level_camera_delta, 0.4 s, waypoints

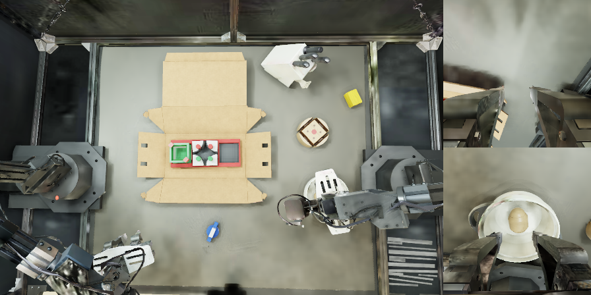R 262 796 -54, 15 99 3, -23 0 97, 41. L -250 739 -150, -7 97 24, -97 0 -25, 29. Camera 860, -3 99 10, 100 3 0

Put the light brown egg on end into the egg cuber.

R498538502500501500501 L500500500500500500499
